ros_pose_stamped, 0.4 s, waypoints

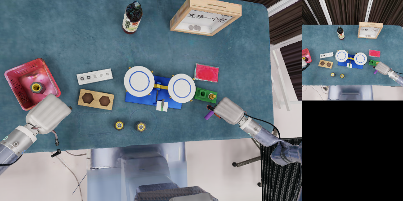R 338 -261 53, -9 14 -99, 58 81 6, 17, tips -12 100 117, -26 121 138, -29 76 89, -43 78 74, -58 79 61. L 336 366 150, -18 -18 -97, 69 -72 0, 0, tips 2 101 108, 24 105 137, 23 80 76, 40 82 68, 57 81 60. Camera 350 246 894, 5 -25 -97, -3 -97 25
right_pose: {position: {x: 0.3385, y: -0.2609, z: 0.0529}, orientation: {x: -0.304, y: -0.949, z: -0.052, w: 0.066}}
right_gripper: {position: 0.0170}
right_thumb: {thumb_x: -0.0117, thumb_y: 0.0998, thumb_z: 0.1173}
right_index: {index_x: -0.0264, index_y: 0.1210, index_z: 0.1377}
right_middle: {middle_x: -0.0293, middle_y: 0.0758, middle_z: 0.0895}
right_ring: {ring_x: -0.0428, ring_y: 0.0775, ring_z: 0.0735}
right_little: {little_x: -0.0578, little_y: 0.0787, little_z: 0.0612}
left_pose: {position: {x: 0.3363, y: 0.3660, z: 0.1505}, orientation: {x: 0.920, y: 0.370, z: -0.118, w: 0.048}}
left_gripper: {position: 0.0000}
left_thumb: {thumb_x: 0.0021, thumb_y: 0.1005, thumb_z: 0.1076}
left_index: {index_x: 0.0244, index_y: 0.1053, index_z: 0.1369}
left_middle: {middle_x: 0.0234, middle_y: 0.0804, middle_z: 0.0764}
left_ring: {ring_x: 0.0399, ring_y: 0.0816, ring_z: 0.0683}
left_little: {little_x: 0.0567, little_y: 0.0807, little_z: 0.0601}

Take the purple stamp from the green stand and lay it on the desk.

right_pose: {position: {x: 0.3203, y: -0.2731, z: 0.0343}, orientation: {x: -0.326, y: -0.921, z: -0.079, w: 0.199}}
right_gripper: {position: 0.0000}
right_thumb: {thumb_x: -0.0118, thumb_y: 0.0997, thumb_z: 0.1175}
right_index: {index_x: -0.0265, index_y: 0.1218, index_z: 0.1379}
left_pose: {position: {x: 0.3362, y: 0.3662, z: 0.1503}, orientation: {x: 0.920, y: 0.370, z: -0.118, w: 0.048}}
left_thumb: {thumb_x: 0.0022, thumb_y: 0.1004, thumb_z: 0.1081}
left_index: {index_x: 0.0243, index_y: 0.1046, index_z: 0.1365}
